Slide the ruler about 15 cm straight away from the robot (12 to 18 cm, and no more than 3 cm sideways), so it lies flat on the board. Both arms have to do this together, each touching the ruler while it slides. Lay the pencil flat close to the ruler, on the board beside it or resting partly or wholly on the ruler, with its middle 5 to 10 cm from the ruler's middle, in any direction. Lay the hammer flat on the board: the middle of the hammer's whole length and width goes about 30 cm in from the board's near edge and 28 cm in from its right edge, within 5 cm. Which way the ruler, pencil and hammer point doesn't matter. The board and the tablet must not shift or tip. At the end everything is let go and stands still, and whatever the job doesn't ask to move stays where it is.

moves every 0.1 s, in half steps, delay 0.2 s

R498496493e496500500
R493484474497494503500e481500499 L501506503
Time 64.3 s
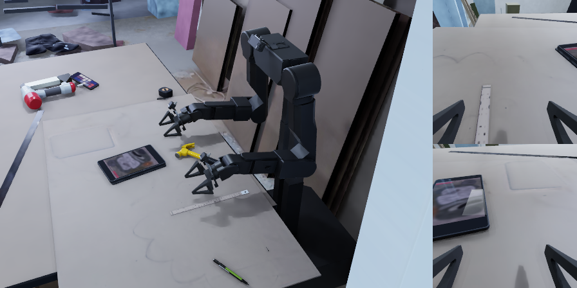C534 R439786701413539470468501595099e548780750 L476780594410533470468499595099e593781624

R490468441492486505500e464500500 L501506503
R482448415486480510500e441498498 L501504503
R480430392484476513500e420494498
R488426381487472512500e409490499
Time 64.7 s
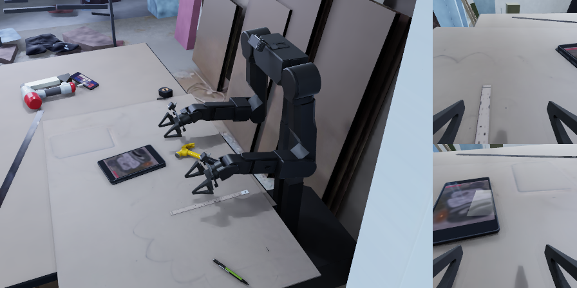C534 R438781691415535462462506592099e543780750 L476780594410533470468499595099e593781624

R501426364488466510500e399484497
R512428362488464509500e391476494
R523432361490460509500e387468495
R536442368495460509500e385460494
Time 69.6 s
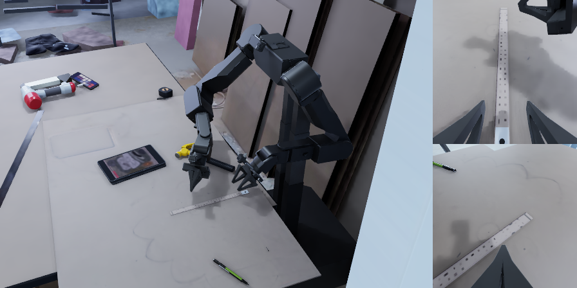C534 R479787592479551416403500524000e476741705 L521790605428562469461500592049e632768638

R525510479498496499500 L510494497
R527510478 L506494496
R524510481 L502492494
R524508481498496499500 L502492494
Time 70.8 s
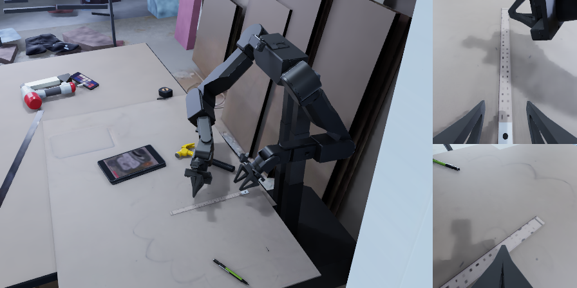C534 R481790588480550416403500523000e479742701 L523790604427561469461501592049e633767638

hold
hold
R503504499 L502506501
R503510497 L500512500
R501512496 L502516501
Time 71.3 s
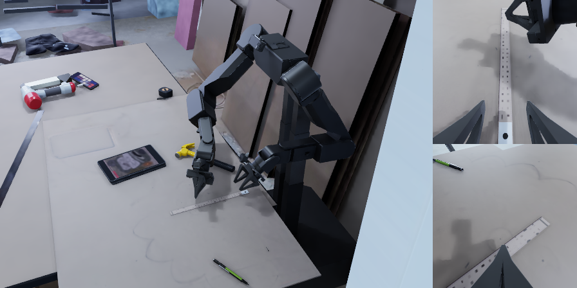C534 R483790587481550415402500522000e479743700 L523790604427561469461501592049e633767638

R499514497 L502520501
R498514499 L502526501
R498512499 L504530501502500494500
R500512500 L503530503502500494500
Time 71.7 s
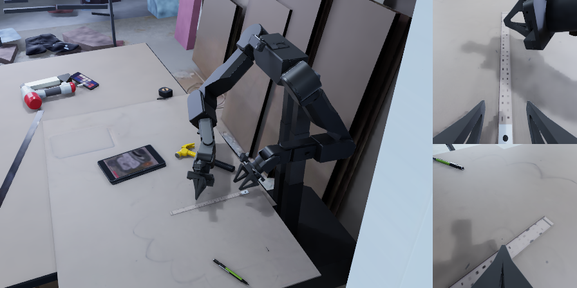C534 R483792587481549415402500522000e480744699 L522790604426559468461501592049e634766638

R501512498 L501530503
R500512500 L501528503
R500514500 L503530503
R498514499 L500530504
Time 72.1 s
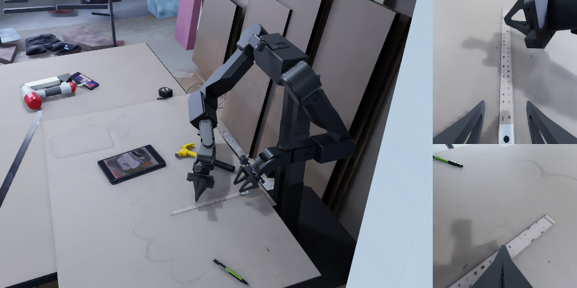C534 R483794586481549415402500522000e481744699 L523792604426560468461501592049e634766638

R498512499 L502530505
R499514502 L502530505
R499514502 L500530506
R499514502 L502530507
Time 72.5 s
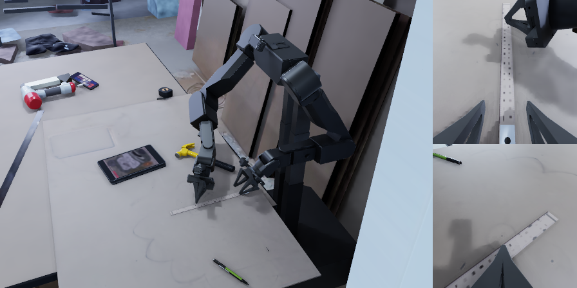C534 R483796586481550415402500522000e482745698 L523794603427560468461501592049e634766638

R500512500 L502530507
R498512499 L499530508
R500512500 L499528508
R499514502 L499530508
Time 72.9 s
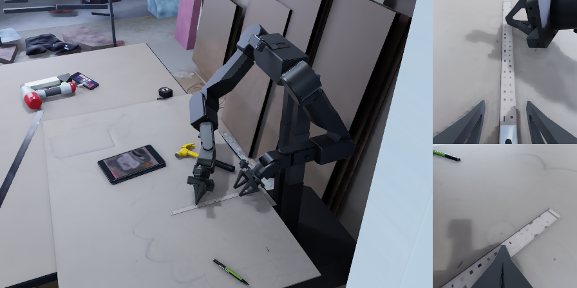C534 R483798586481549415402500522000e483745698 L523796603426560468461501592049e634766638

R499518502 L500530506
R499518504 L500528506
R500500500500500500500 L500500500500500500500
R500500500 L500500500
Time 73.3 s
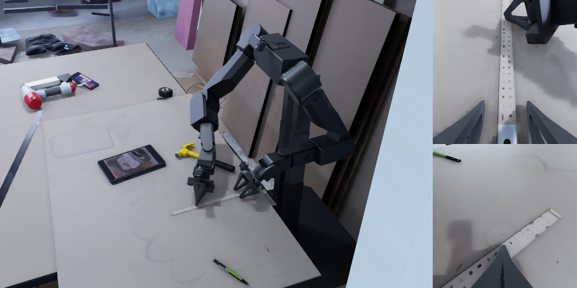C534 R483798585481548414402500521000e483746697 L523799603427560468461501592049e634766638

hold
L502506501
R500506500 L502508501
R500512500 L502512501
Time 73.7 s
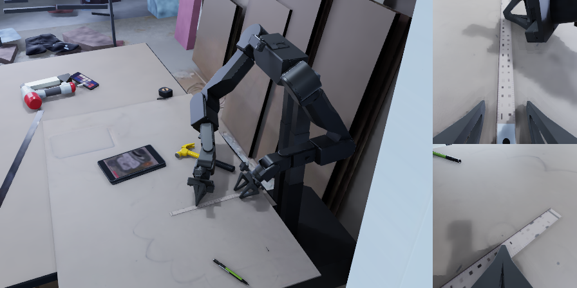C534 R483798585481548414402500521000e483746697 L523799603426560468461501592049e634766638

R500518500 L502514501
R499518504 L502512501
R498518506 L501512503501500496460
R499518508 L502512501501500496460
R499518508 L501510503501500498465
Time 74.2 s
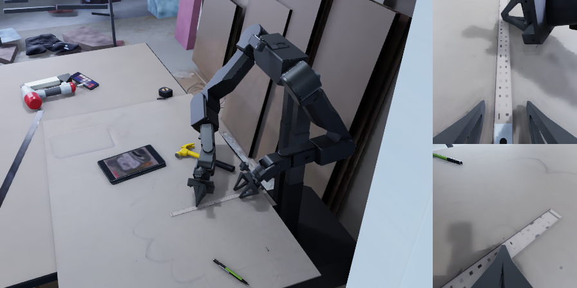C534 R484798584482547413402500521000e484746696 L523799603426559468461501592035e634766638

R499518508 L502512501501500498485
R498518510 L502512501
R499518508 L502512501
R499518508 L502512501
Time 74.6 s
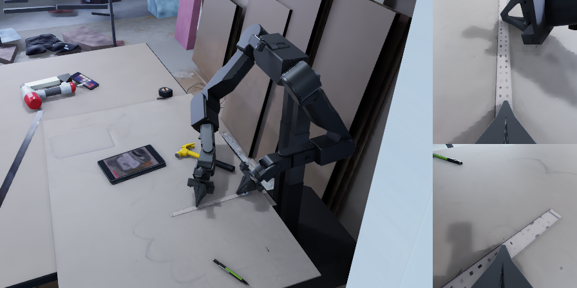C534 R483798584482546413402500521000e484746696 L523799603426559468461501592000e634766638

R498518510 L502512501
R498518510 L504512501
R498518510 L502510501
R498518510 L502510501
R498518510 L502510501
R498518510 L502510501
R499516508 L502510501
R498518510 L504510501
R499518508 L504504501
R498516510 L502498501
R498516510 L502496501501500496540
R499516508 L502494501501500498540
R498516510 L499494504500502500533
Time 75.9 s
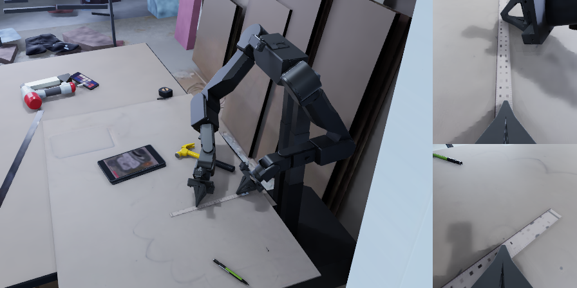C534 R483798584482546413402500521000e484746696 L523799603426560468461501592004e634766638

R498518510 L494496515502504501513
R499518508 L494496515
R499516508 L495490507
R499516508 L495490507
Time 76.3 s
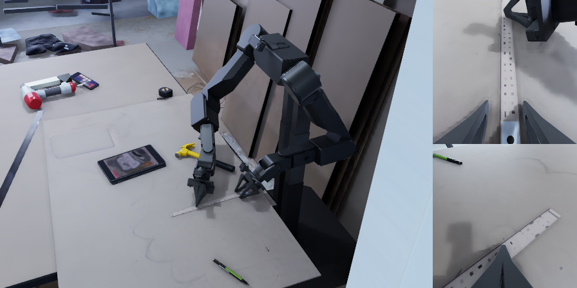C534 R483798584481546413402500521000e484746696 L524799602428561468460501592040e634766638

R498518510 L495490507
R499516508 L496492505
R499518508 L498494506
R499518508 L499494502
R499518508 L500496500
R498518510 L500496500
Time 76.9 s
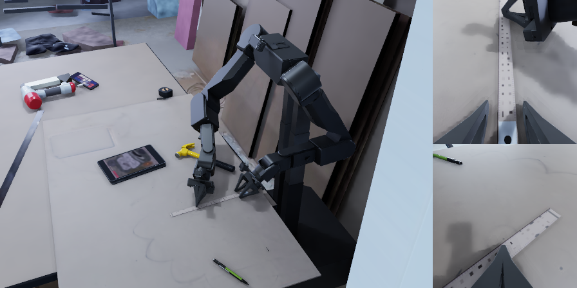C534 R483798584481546413402500521000e484746696 L523799603427561468461501592041e634766638

R498518510 L500496500
R499518508 L500496500
R498518510
R498518510
R498518510
R498518510
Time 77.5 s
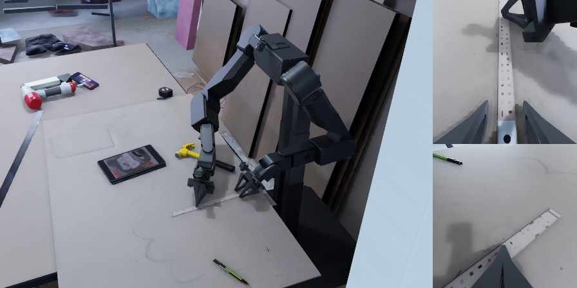C534 R483798584481546413402500521000e484746696 L523799603427561468461501592041e634766638

R498518510 L498504499
R498518510 L498510499
R498518510 L500516500
R498518510 L500522500
R498518510 L502522501
R498518510 L504528501
R498518510 L501526503
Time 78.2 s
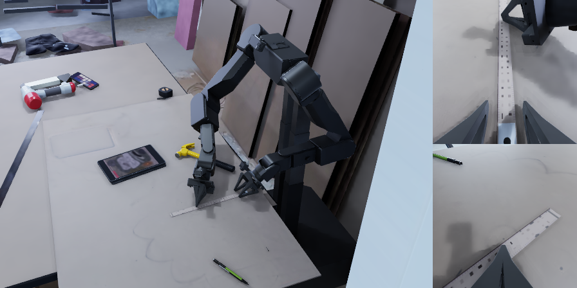C534 R483798584481546413402500521000e484746696 L523799603426559468461501592041e634766638

R498518510 L501532503
R498518510 L500500500500500500500
R498518510 L500500500
R498518510
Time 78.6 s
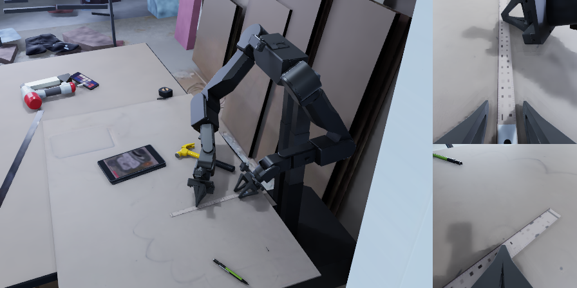C534 R483798584481546413402500521000e484746696 L523799603425558468461501592041e634766638

R498518510 L500504500
R498518510 L500510500
R498518510 L500516500
R498518510 L500514500500500500460
R498518510 L500514500501500498460
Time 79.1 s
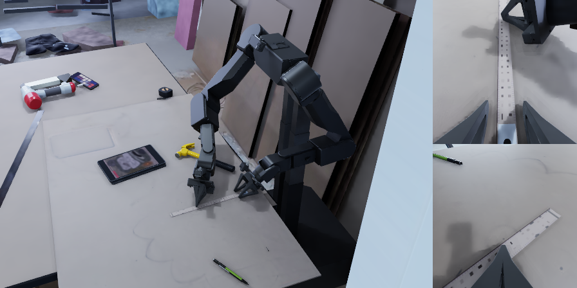C534 R483798584481546413402500521000e484746696 L523799603425558468461501592041e634766638

R498518510 L502514501501500498474
R498518510 L502514501501500498480
R498518510 L502514501501500496480
R498518510 L502514501501500496480
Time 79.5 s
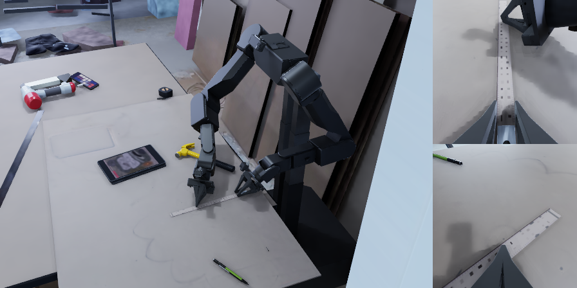C534 R483798584481546413402500521000e484746696 L522799603424557468461501592021e634766638

R498518510 L502514501
R498518510 L502514501
R498518510 L502514501
R498518510 L504514501
R498518510 L504514501
R498518510 L504514501
R498518510 L502514501
R498518510 L504514501
R498516510 L504492501
R498512510 L504472501
R497512509 L498472495500504500490
R491510507 L495476490499508504490
R482512508 L490478481498512506490
R476512508 L487478476496514505490
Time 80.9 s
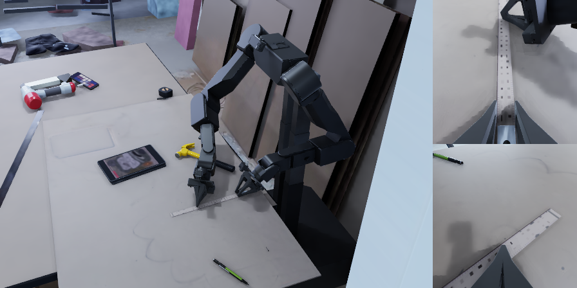C534 R484798584482547413402500520000e484746696 L523799602426560470462500592021e634766636

R469510510 L484478475494516504490
R464510510 L478476473496518505490
R460510511 L474476467496518505490
R457510512 L474478465493518506490
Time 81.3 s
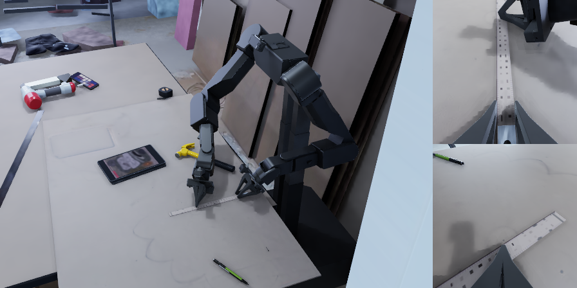C534 R482798584483546413402500519000e483745696 L522799600424561477471499596021e634765628

R457510512503504499500 L473478462495518507490
R457510512 L474478461496520505490
R455510513504506500500 L471478457494520504490
R455510513504506500500 L472480455494520504490
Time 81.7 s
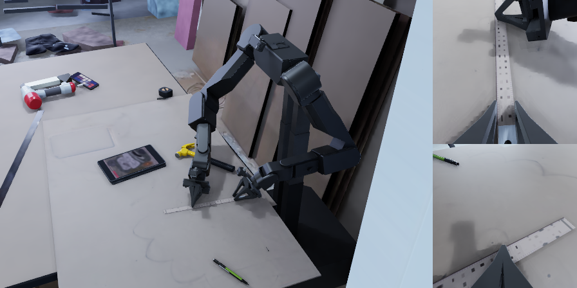C534 R478798584484546413402500518000e482744695 L519799595421560488484499599021e633763616

R455510513504506500500 L470480453496520505490
R455510513504506500500 L471480451494520504490
R455510513 L470480448494520504490
R455510513 L467480450496520505490
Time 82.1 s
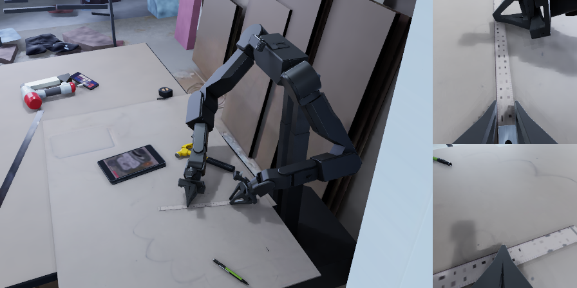C534 R474798584483546413402500519000e481742695 L515799591420560499497499600021e630761604

R455510513 L465480449494520504490
R455510513 L463482450494520504490
R455510513 L463482450496520505490
R457510514 L464482448497520503490
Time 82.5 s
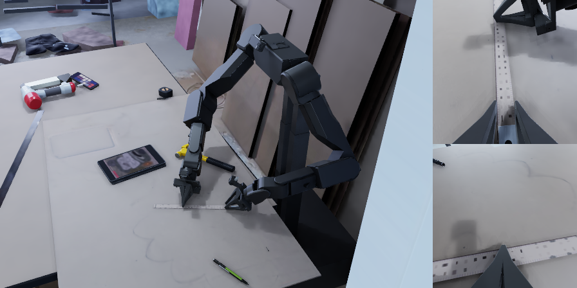C534 R470798584483547413402499519000e481741694 L511799584420560511513499599021e624757592

R459510513 L464482448495520502490
R457510514 L465488451496520500490
R452510514502506501500 L468494454498518499500
R447510517504508501500 L468492454498518499500
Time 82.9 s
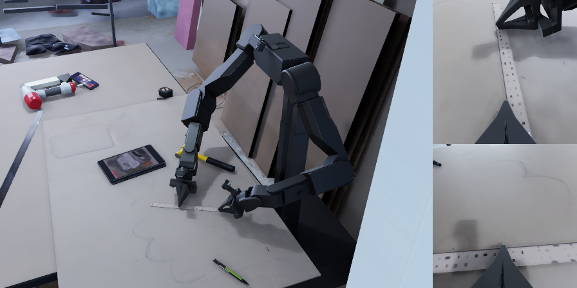C534 R467798584485547413402500517000e480739694 L504798577422558523528500596000e615753580

R500500500500500500500 L500500500500500500500
R500500500 L500500500500500500500
L507498526504512501500
L485488507501506503500
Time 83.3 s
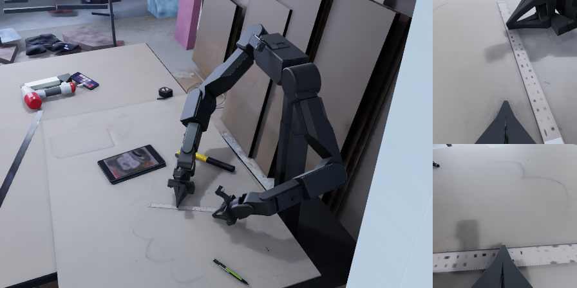C534 R465798583485546413401500517000e480738692 L501799572424559527534500594000e608751574

L495490496
L494490498
L494488500
L494488500
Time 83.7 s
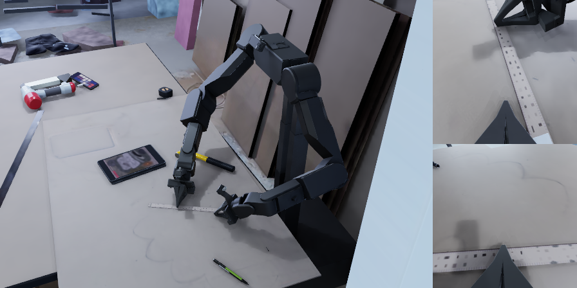C534 R465798583485546412401500517000e480738692 L501799574425559531537498593000e608751574

L494482500
L496476500
L496476500
L497476503497498503540
L497472508495494502540
L498474510497498503535
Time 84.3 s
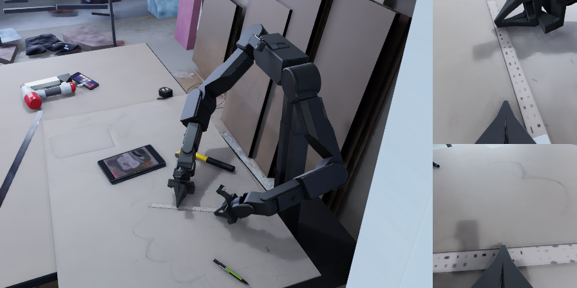C534 R465798583485546412401500517000e480738692 L500798574425560530535497594009e608751574

L499482519499496504514
L499488519497490501500
L500486528499492504500
L498486533500494504500
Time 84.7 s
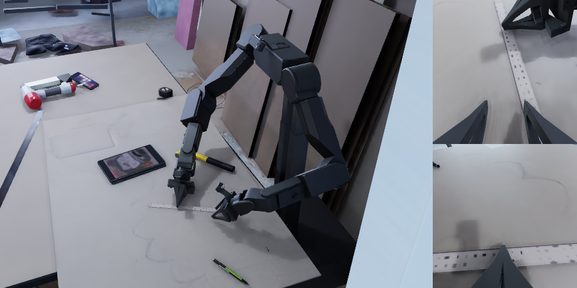C534 R465798583485546412401500517000e480738692 L501797573425562522528500596043e610751576

L499486527499490504500
L498486523499492504500
L498488529499492504500
L497488525497488503500
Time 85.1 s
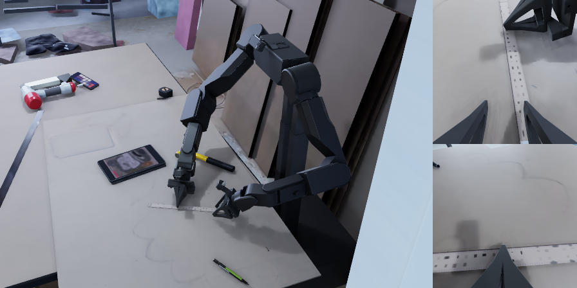C534 R465798583485546412401500517000e480738692 L501796576423562518522500597043e613754579

L499486527499492504500
L499492527500496504500
L498496516499494504500
L501496513
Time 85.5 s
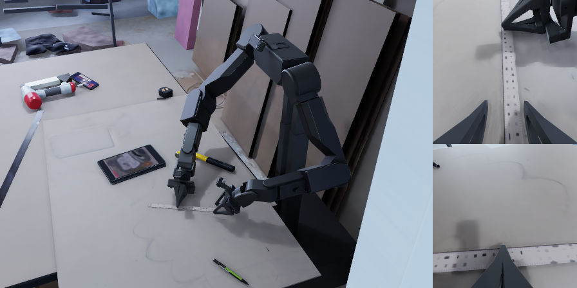C534 R465798583485546412401500517000e480738692 L501797579422562511515501599043e614757584

L501498515
L499500508
L498502506
L500508506
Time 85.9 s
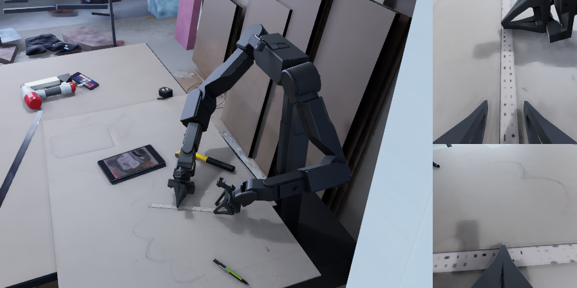C534 R465798583485546412401500517000e480738692 L501797580422562510513501599043e615759586

L500512504
L500514504
L502516507
L499516508
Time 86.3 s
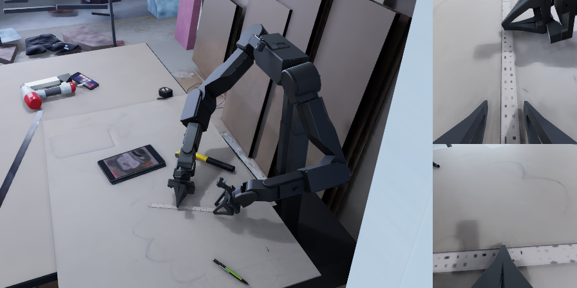C534 R465798583485546412401500517000e480738692 L501799580421561509513502599043e615759586

L500516506
L500500500500500500500
hold
hold
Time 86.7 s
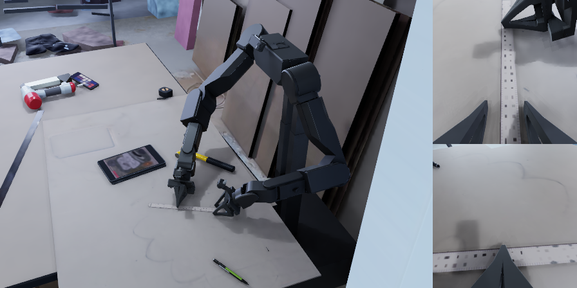C534 R465798583485546412401500517000e480738692 L501799580420560509513502599043e614759587

hold
L500504500
L500506500
L500506500
L500506500
L500506500
L500506500
L500506500
L500506500
L500506500
L500506500
L500508500500500500460
L500508500500500500460
